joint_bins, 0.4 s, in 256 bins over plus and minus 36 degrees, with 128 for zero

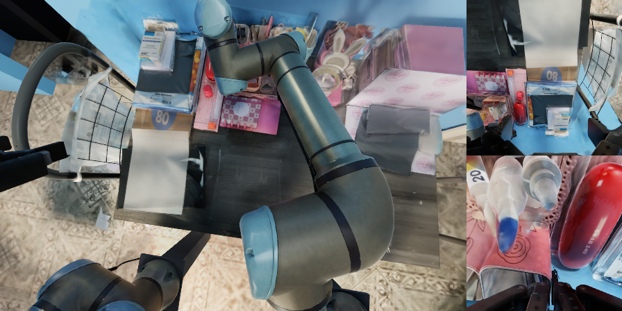R joints 113 -29 44 -139 -100 11, 863 173 112, 56 7 -82, -18 98 -3, 4. L joints 73 -126 111 -104 -82 -14, 380 361 439, 49 0 -87, 0 100 0, 88. Camera 364 45 688, 15 9 -98, 13 -99 -7

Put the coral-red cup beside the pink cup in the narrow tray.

127 132 119 138 129 128 0 128 128 128 128 128 128 255
